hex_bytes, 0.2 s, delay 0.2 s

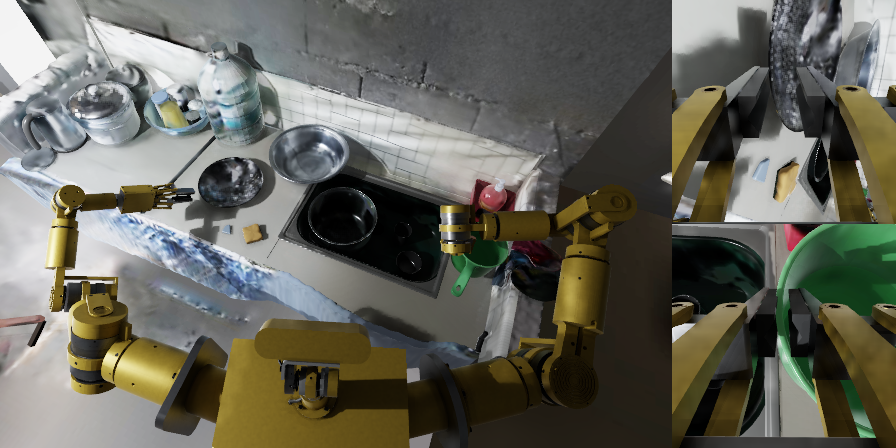R 400 1035 616, 34 77 54, 90 -9 -43, 7. L -510 1102 817, 67 55 50, 44 -84 33, 21. Camera 1330, 1 84 54, 100 -1 0

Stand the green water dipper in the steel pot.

83A7337D984D7F87ADFFF800800800800800800C14
